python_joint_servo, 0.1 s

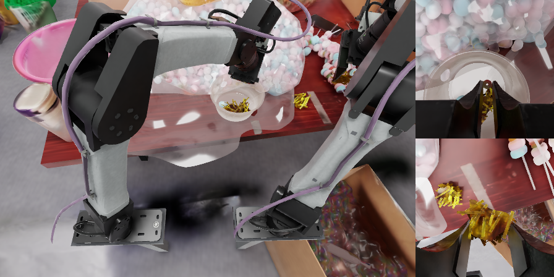R joints -33 112 100 -60 -6 -17, 352 -407 124, 31 -8 -95, -26 -96 -1, 47. L joints -44 112 86 -23 -10 -15, 376 -141 101, 59 -32 -74, -43 -90 5, 12. Camera -86 -12 564, 50 -2 -87, -3 -100 1
right.servo_j([-0.573, 1.959, 1.751, -1.054, -0.106, -0.290])
right.gripper.move(0.047)
left.servo_j([-0.762, 1.949, 1.500, -0.395, -0.177, -0.265])
left.gripper.move(0.012)

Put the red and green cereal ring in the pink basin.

right.gripper.move(0.044)
left.servo_j([-0.747, 1.926, 1.500, -0.424, -0.163, -0.251])
left.gripper.move(0.010)
